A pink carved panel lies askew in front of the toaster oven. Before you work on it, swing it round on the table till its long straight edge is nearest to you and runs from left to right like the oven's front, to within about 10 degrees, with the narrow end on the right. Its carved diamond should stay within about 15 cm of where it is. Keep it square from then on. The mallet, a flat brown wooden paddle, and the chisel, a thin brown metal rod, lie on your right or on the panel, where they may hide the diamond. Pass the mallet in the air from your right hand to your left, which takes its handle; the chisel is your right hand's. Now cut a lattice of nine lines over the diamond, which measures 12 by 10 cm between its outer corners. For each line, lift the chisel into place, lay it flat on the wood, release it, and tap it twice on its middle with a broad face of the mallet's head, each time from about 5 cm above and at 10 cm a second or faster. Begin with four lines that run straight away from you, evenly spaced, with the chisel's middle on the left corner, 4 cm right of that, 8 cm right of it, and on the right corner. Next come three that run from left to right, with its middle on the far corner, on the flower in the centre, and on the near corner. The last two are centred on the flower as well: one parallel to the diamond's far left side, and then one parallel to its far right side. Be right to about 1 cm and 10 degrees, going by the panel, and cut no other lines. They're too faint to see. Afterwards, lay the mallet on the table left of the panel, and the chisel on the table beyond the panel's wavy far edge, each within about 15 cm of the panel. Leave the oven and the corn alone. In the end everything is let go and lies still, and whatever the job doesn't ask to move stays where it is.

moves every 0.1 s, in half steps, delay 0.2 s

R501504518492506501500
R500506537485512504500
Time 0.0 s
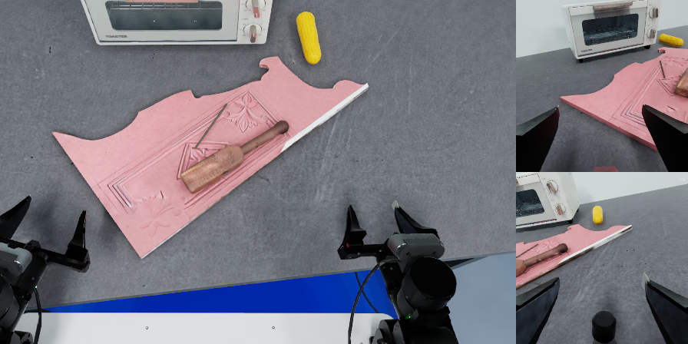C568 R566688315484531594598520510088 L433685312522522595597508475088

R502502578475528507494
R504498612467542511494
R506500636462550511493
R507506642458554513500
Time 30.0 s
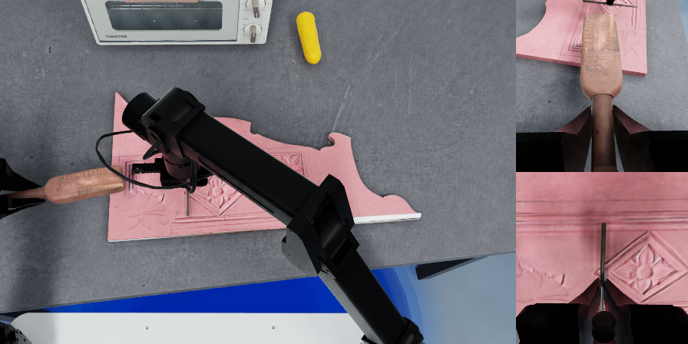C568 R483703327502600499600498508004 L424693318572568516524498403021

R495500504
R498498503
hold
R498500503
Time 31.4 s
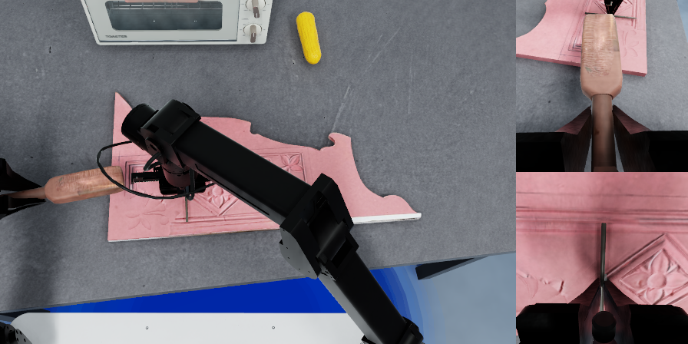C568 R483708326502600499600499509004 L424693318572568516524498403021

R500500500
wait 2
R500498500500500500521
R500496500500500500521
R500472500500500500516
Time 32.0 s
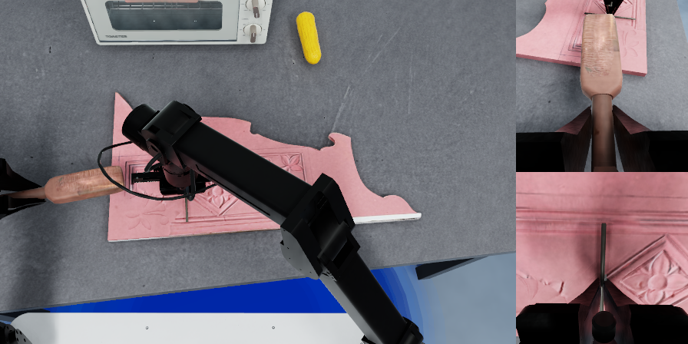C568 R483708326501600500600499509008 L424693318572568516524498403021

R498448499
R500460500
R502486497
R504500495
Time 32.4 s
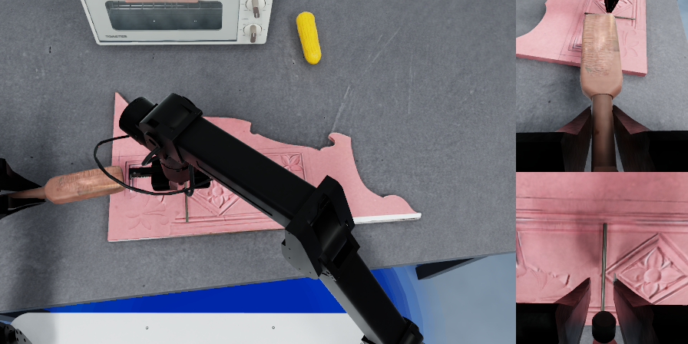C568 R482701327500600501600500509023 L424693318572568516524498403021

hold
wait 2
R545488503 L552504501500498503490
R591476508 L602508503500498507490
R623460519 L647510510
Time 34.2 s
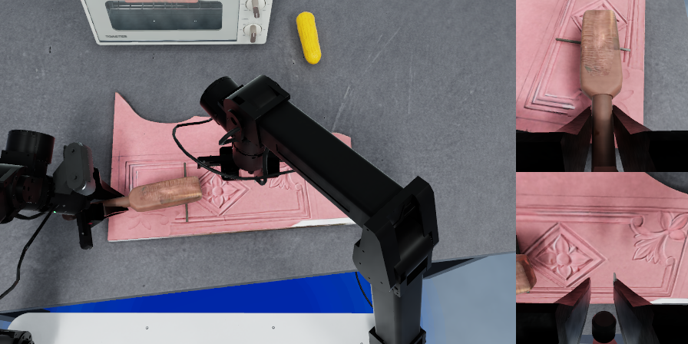C568 R511694329502600499600498509023 L457695319567573514524496403021

L495594506502498511490
L494590508502498511490
L494534518508496509490
L496472522511496506490
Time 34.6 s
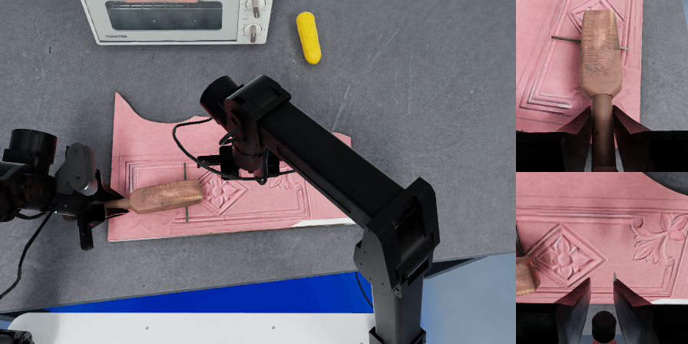C568 R511694329502600499600498509023 L457705317564576511524494403021

L496444515508498503490
R471508499 L457436511506498502490
R444514496 L420446503
R397528488 L370472494
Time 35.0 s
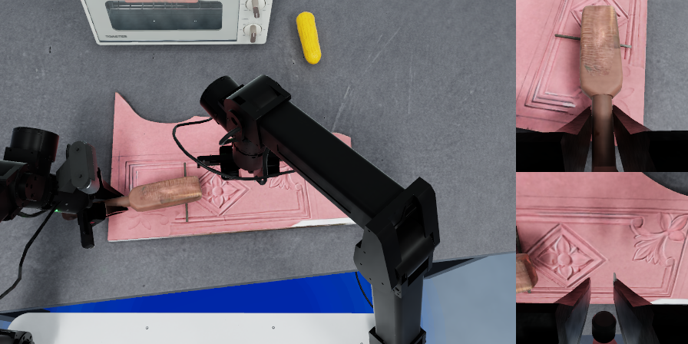C568 R510693329502600500600499510023 L455698319563576514525496403021

R368538484 L348486487506504499490
R382536485 L374498486506506499490
R415530484497506498500 L415498487506508499490
R463514493497508498500 L462496494504508501490
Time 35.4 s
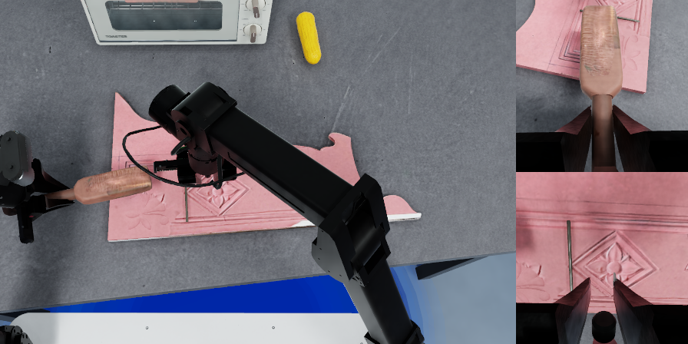C568 R487699326501600501599499513023 L429695318563576516529496404021

R491508498497506498500 L484498498
R504506498
R503506500
R504508501
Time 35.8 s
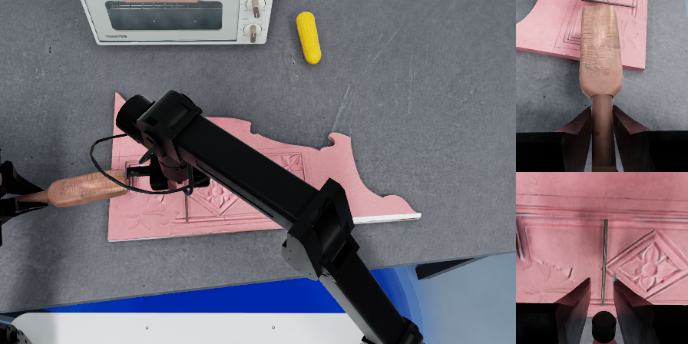C568 R482700326501600501599499510023 L425694317564575515525498403021

R503508500
R503506500
R501504498
hold
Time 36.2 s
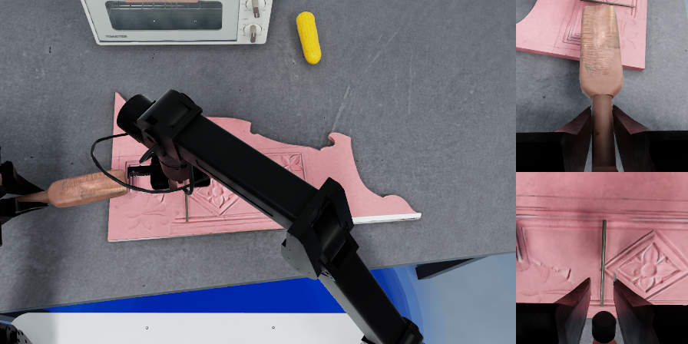C568 R483701326502600500600498510023 L425694317564576515525498403021

hold
hold
R500524500
R502544501499498502500
R498540503500498503490
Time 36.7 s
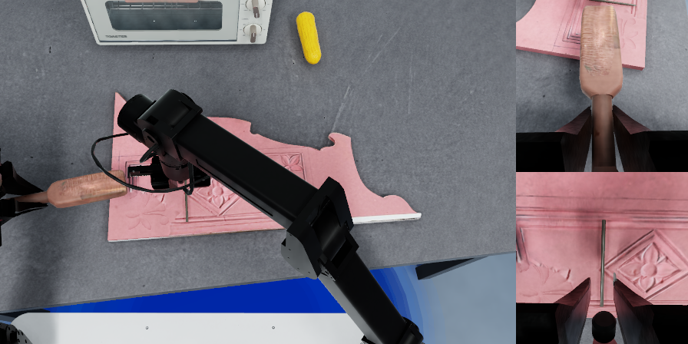C568 R483702326502600499600498509023 L425694317563576515525498403021

R494524505502498504490
R492506507505498504480
R496502505503498502485
R502502504
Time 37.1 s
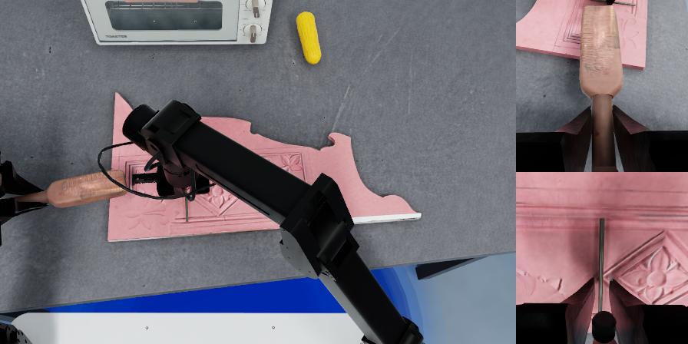C568 R483708325501600498600500509004 L425694317563576515525498403021

R504502505
R504502505
R503502502
R503494502 L504500501
R503486502 L509500502
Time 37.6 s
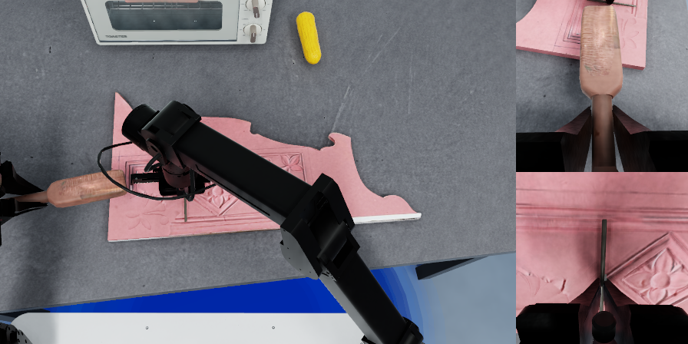C568 R483708325500600498600500510004 L425694317563576515525498403021

R515470504 L520500503
R524458505 L529500501
R539462504502502501497 L534500501
R548474506 L536498502
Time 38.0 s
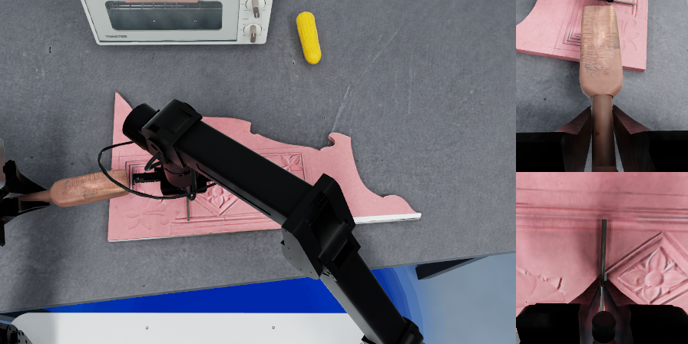C568 R486705326502600498599498510004 L428694317563576515524499403021

R535498503 L532498504
R515510506 L528498506
R499516504504500505497 L519500504
R495514504502500507497 L513498502
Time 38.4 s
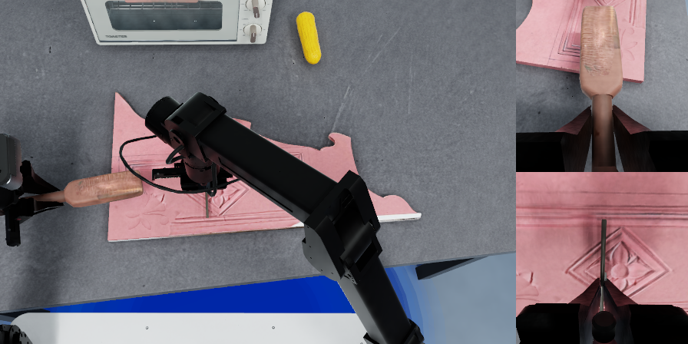C568 R493705326504600498600496509004 L432694317562577515524499403021

R492506504502500507514 L507498500
R492500504502500504505 L506498502
R490494503502500504518 L506500502
R493490500500500503513 L506500502
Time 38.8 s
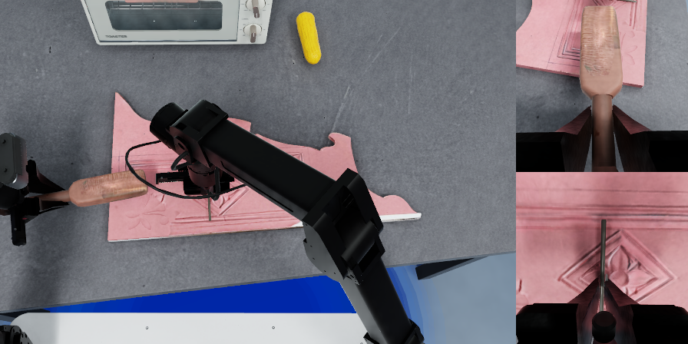C568 R494708327503600499600497509012 L433694317562577515525498403021

R493466500500500503510 L504500501
R493444500 L504498501
R494456498 L504498501
R498476496
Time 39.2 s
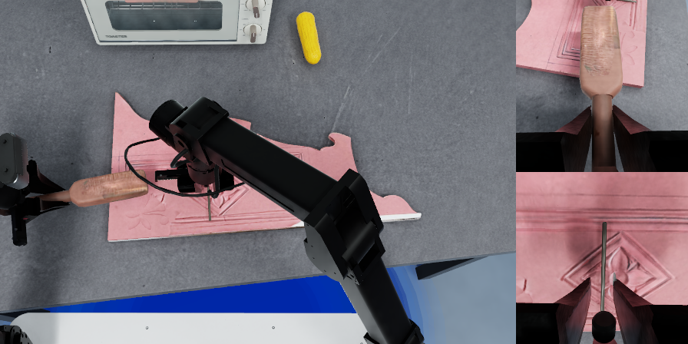C568 R493704327502600500600498509023 L434694317562577515525498403021

R496488495
R494490498
R494490498
R494490498
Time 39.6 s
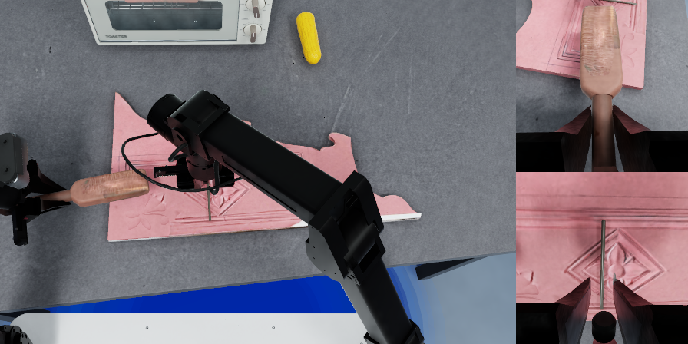C568 R493702327503600499600497509023 L434694317563576515525498403021

R494490498
R496492499
R498496499
hold
hold
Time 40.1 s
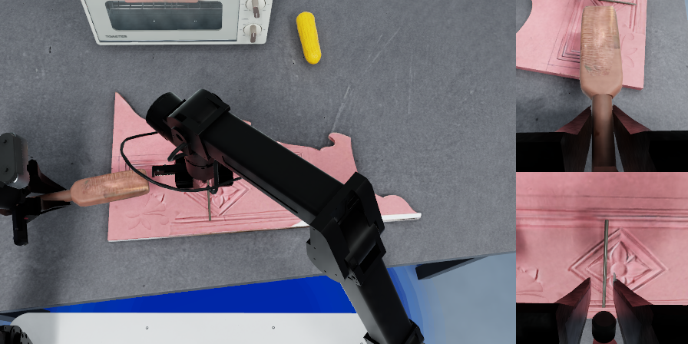C568 R493701327502600499600498509023 L434694317563576515525498403021

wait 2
R546488505 L551504505
R591476508 L601508508500498500490
R625464520 L648508515
R631464525 L662510523502492501490
R598476515 L614486527503490502490
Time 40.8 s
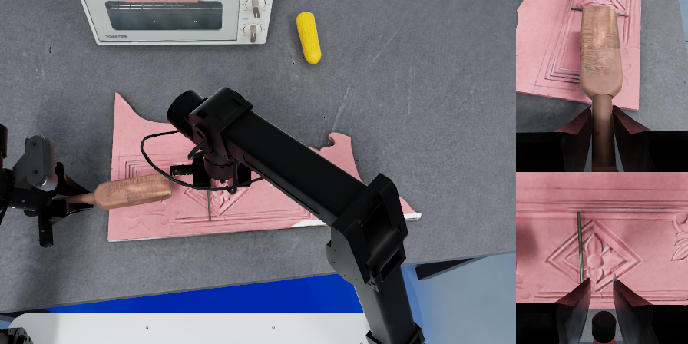C568 R507697327502600498600498507023 L451695317564576512522497402021

R563486509502494501500 L557462527503488502490
R525496503502494501500 L512524524504490508490
R508498503 L501596516503494512490
R498500503 L492592511500496513490
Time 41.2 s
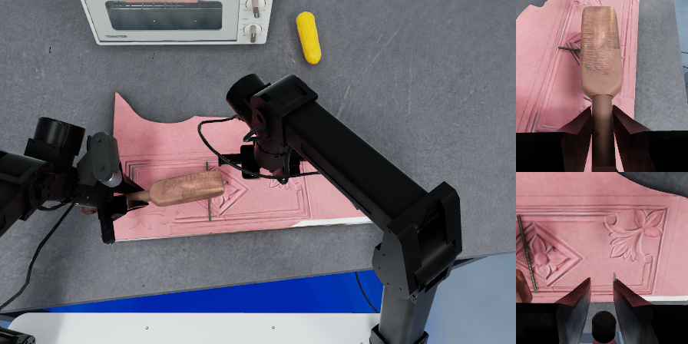C568 R521693329501600498600499507023 L468693319565575513524496403021

L493534520508496509490
L495470524512496504490
L494444518509498504490
L495424516508498503490
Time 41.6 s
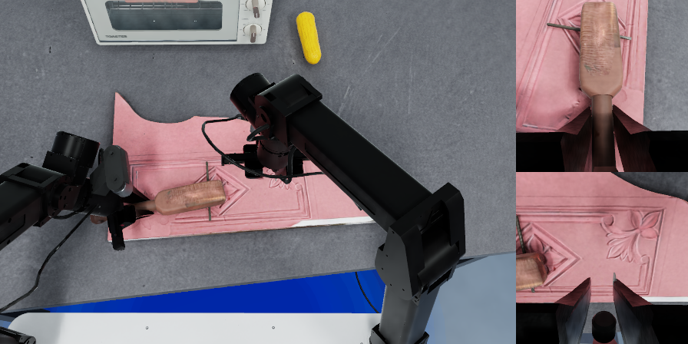C568 R521693329501600499600499508023 L468704318561578511525495403021

L496424512505498504490
L494510508503498510490
L492594507501498516490
L491592508501498516490
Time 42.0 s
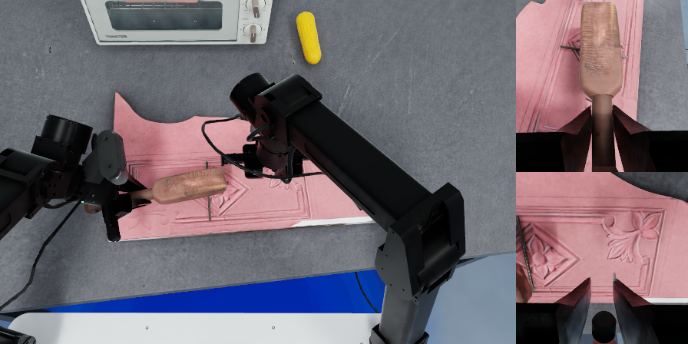C568 R521693329501600499600499509023 L468697318561579511525495403021

L491534518507496508490
L495472524512496504490
L494444518508498503490
R472508497 L456436512508498503490
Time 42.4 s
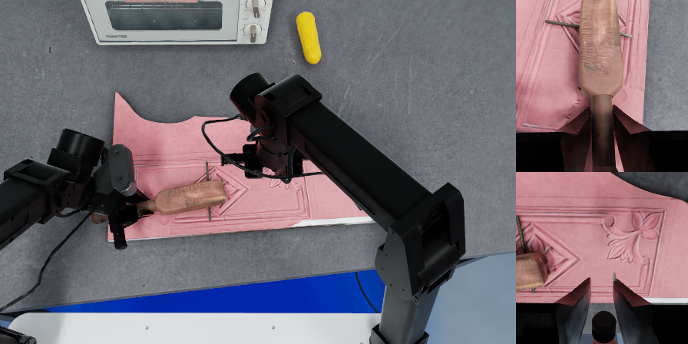C568 R521693329501600499600499509023 L468704318558581510525494403021

R446514495 L416446505506498505490
R400528491 L365474494504498505490
R373536490 L342490488
R384534489 L370498488505506504490
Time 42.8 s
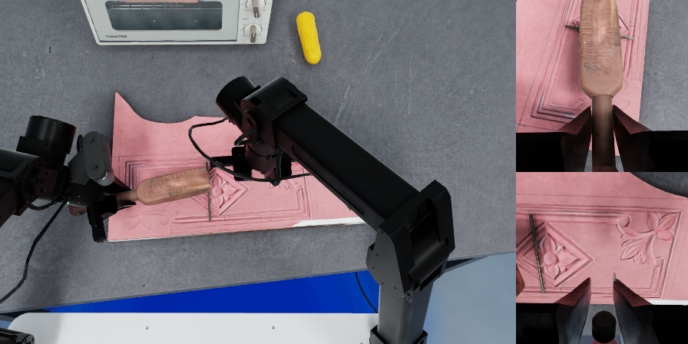C568 R511695329501600500599500510023 L455694319557581513528496404021

R416528490498506499500 L411498489505510504490
R462514497497506498500 L459496495504510501490
R492508501498506496500 L483496500
R504502501
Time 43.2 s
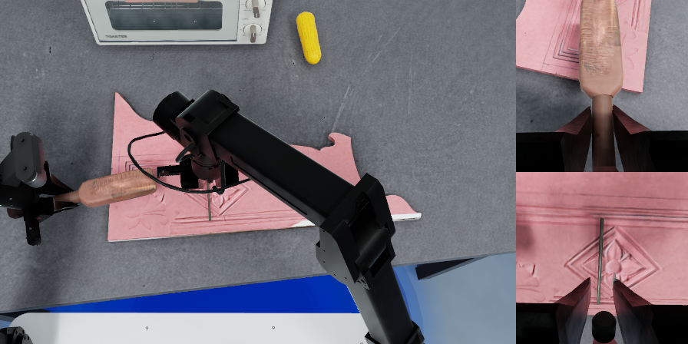C568 R493701327500600500599500511023 L435694317557581514527497404021

R504502501
R504504501
R504504501
R503504502
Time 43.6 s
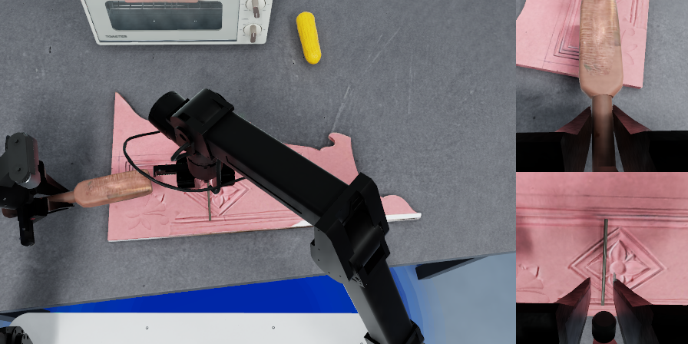C568 R493700327500600499600500509023 L435694317557581513526498403021

R503502502
hold
hold
hold
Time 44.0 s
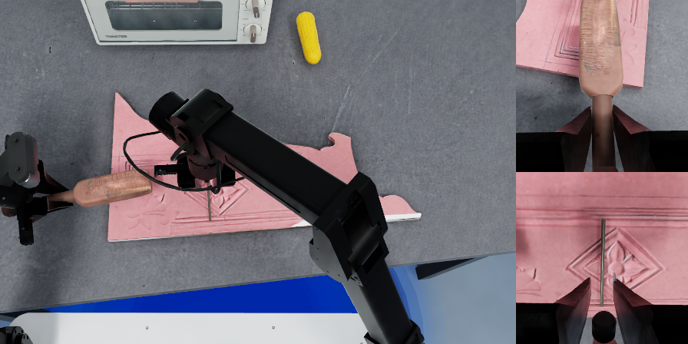C568 R494701327501600499600499508023 L435694317557581514526498403021

hold
R500522500500498500500
R500544500
R499544502500496503490
R495532504500496503490
R495514504500498503481
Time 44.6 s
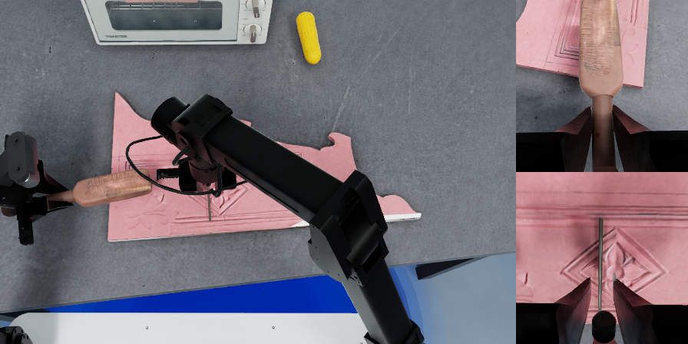C568 R494707327502600499600498509017 L435694317557581514526498403021

R497506500500498503486
hold
hold
hold
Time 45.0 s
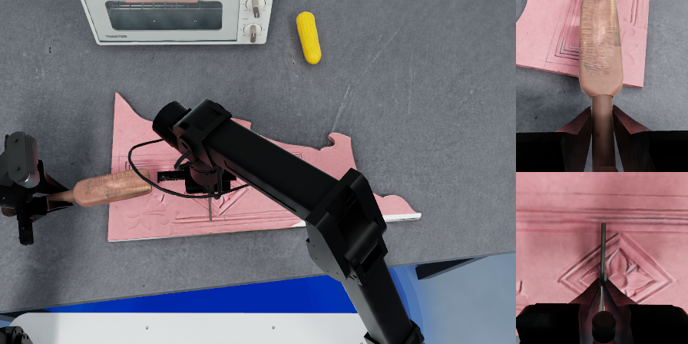C568 R494708327501600499600499509004 L435694317557581514526498403021

hold
R498494499 L504500501
R498486499 L507500500
R510472500 L519500501
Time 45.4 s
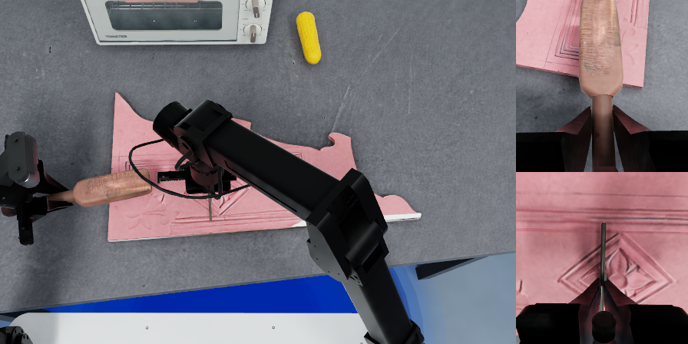C568 R494708327501600499600499510004 L435694317557581513525498403021

R523458502 L525500503
R538464503 L529500504
R548476506500502500497 L532500504
R536502502 L528500503
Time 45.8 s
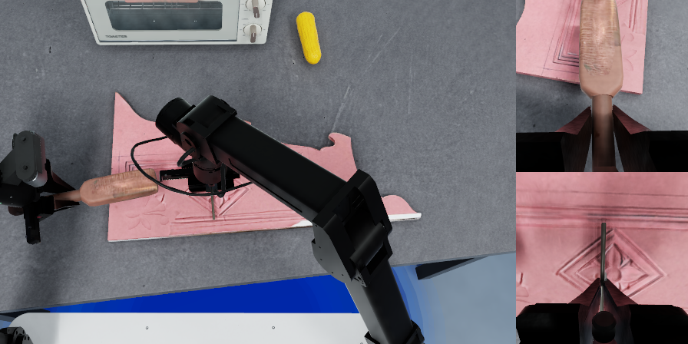C568 R497703327501600499599499510004 L439693318557581513525498403021

R519514501 L522500504
R503518502 L512502504
R498518503 L508502503
R496510505503500502514
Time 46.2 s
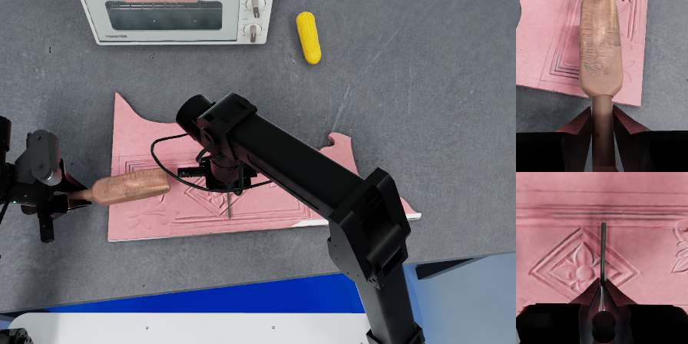C568 R503706327502600497600498509004 L444693318557581513525497403021

R498506503503500502505
R498498503502500501518
R499492502502500501513
R499468502502500501510
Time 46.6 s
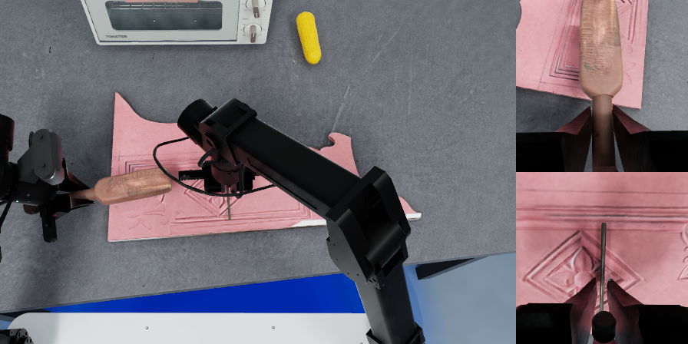C568 R503708327501600498600499509014 L444693318557581513525497403021

R499444502
R500452500
R501474498
R501492498
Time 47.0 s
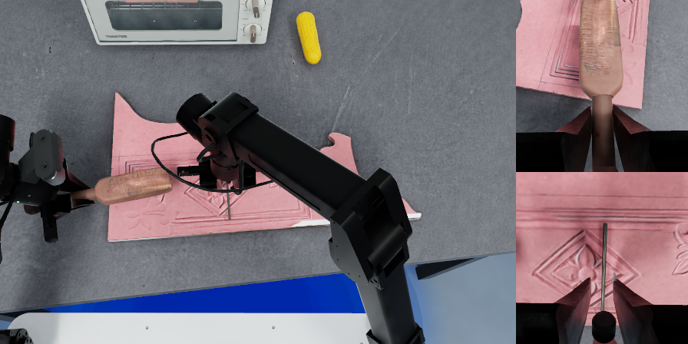C568 R502702328500600499600500509023 L444693318557581513526498403021

R500494500
R500494500
R500494500
R500496500
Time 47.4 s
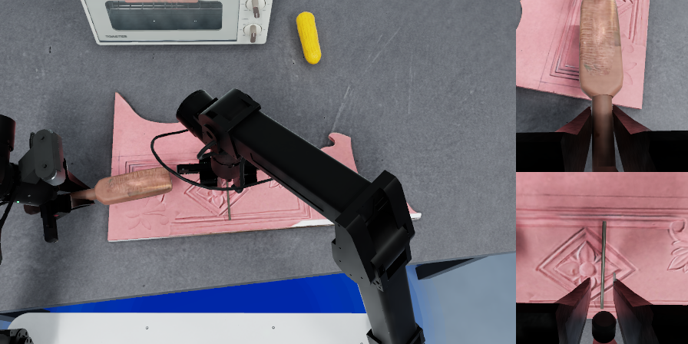C568 R503702328501600499600499509023 L444693318557581513526498403021

R499496502
hold
hold
hold
hold
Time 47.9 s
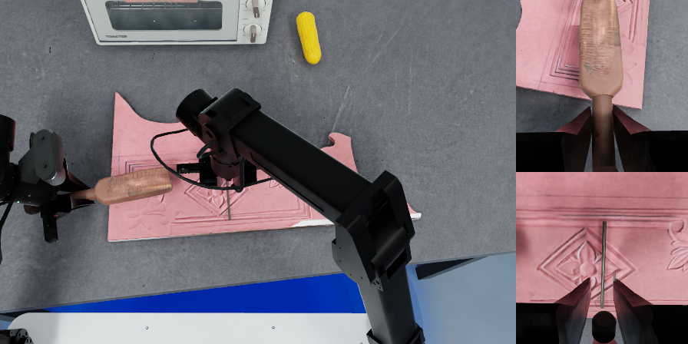C568 R502701328501600499600500509023 L444693318557581513526498403021

R546488505 L549504504
R593476509 L600506507
R627464517 L648508512
R631464518 L663508521501492498490
R597476510 L619486521501490498490
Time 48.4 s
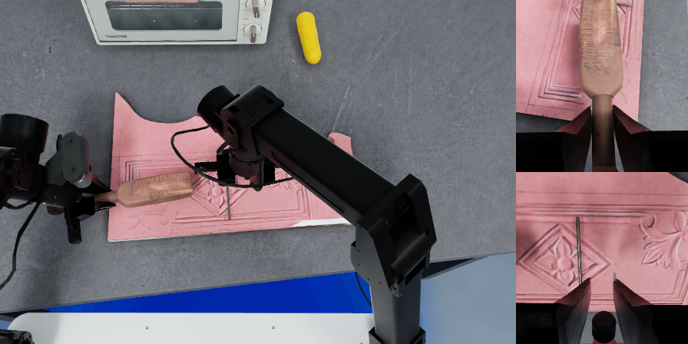C568 R517697329501600499600500507023 L460695318557582511522498403021

R564486505 L563460522501490498490
R526496499 L519518521502490504490
R510500497 L506598509500496510490
L494594505499496512490
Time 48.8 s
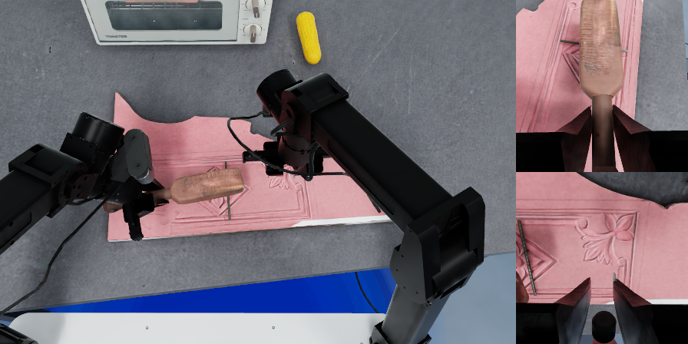C568 R531693331501600499600499508023 L477693320557581513525498403021

L496534512505498504490
L501468518508498499490
L500442513
L500422510
